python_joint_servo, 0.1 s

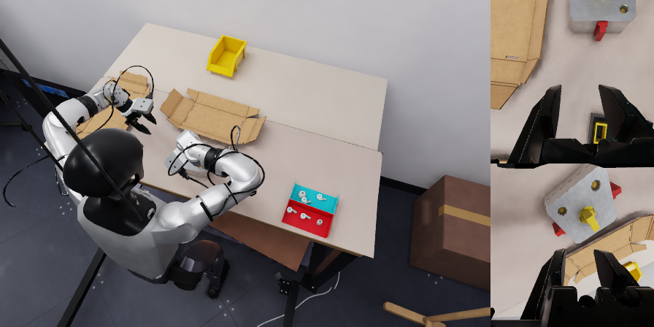R joints -94 -54 79 -31 -11 25 69, 277 -27 124, 43 12 -90, 38 87 30, 32. L joints -92 71 -101 27 -54 0 -66, 319 178 94, 7 -54 -84, -99 -14 0, 41. Camera -145 -360 937, 46 19 -86, 38 -92 0
right.servo_j([-1.648, -0.937, 1.378, -0.535, -0.198, 0.444, 1.202])
right.gripper.move(0.032)
left.servo_j([-1.599, 1.239, -1.761, 0.466, -0.938, 0.007, -1.157])
left.gripper.move(0.041)

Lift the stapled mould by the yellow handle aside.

right.servo_j([-1.748, -0.804, 1.600, -0.711, -0.597, 0.592, 1.307])
left.servo_j([-1.599, 1.239, -1.760, 0.466, -0.938, 0.007, -1.160])
left.gripper.move(0.042)
